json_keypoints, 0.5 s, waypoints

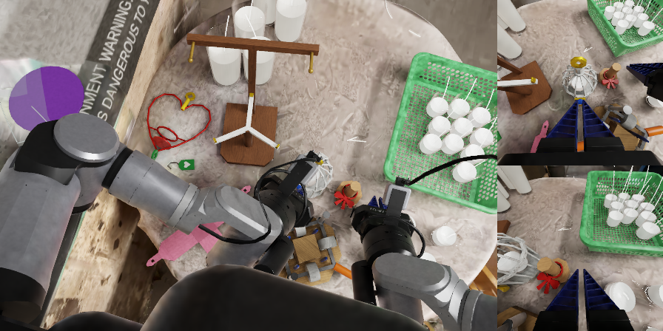R 415 -212 57, 77 4 -64, 5 -100 0, 11. L 378 -33 104, 63 -26 -74, -39 -92 -1, 10. Camera 138 7 914, 30 9 -95, 27 -96 0
{"right": {"points": [323.5, -217.0, 133.9, 414.5, -196.5, 56.8, 416.2, -227.6, 56.8]}, "left": {"points": [303.2, -1.9, 191.9, 372.3, -47.0, 103.6, 384.1, -19.4, 103.8]}}

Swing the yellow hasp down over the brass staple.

{"right": {"points": [323.5, -217.1, 133.8, 414.5, -196.9, 56.8, 416.2, -227.4, 56.8]}, "left": {"points": [302.6, -1.1, 176.1, 372.5, -44.3, 87.8, 382.4, -20.9, 87.9]}}
